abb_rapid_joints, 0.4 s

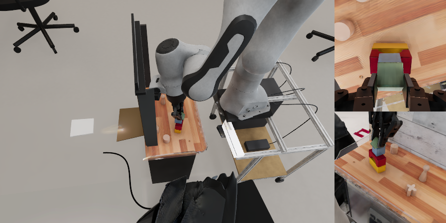R joints -30 -14 47 -169 32 148 -38, 273 64 114, -16 6 -99, -34 -94 0, 28. Camera 396 537 819, -8 -57 -82, -99 14 1
MoveAbsJ [-29.8,-14.1,47.4,-169.3,31.7,147.7,-37.8], vmax, fine, tool0;
g_MoveTo 27.6;

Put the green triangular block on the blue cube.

MoveAbsJ [-31.3,-12.6,49.1,-168.7,30.0,149.2,-36.4], vmax, fine, tool0;
g_MoveTo 65.7;
